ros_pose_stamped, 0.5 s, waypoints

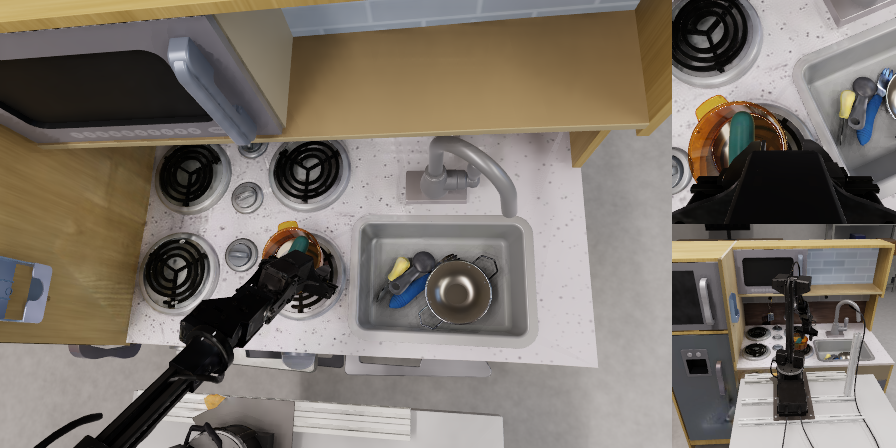R 254 -91 146, 41 -14 -90, -38 -92 -3, 29. Camera 153 -249 767, 25 19 -95, 6 -98 -18
pose: {position: {x: 0.2538, y: -0.0908, z: 0.1456}, orientation: {x: 0.956, y: -0.194, z: 0.220, w: 0.030}}
gripper: {position: 0.0287}

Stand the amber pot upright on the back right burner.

pose: {position: {x: 0.2613, y: -0.0930, z: 0.1210}, orientation: {x: 0.955, y: -0.200, z: 0.218, w: 0.028}}
gripper: {position: 0.0278}
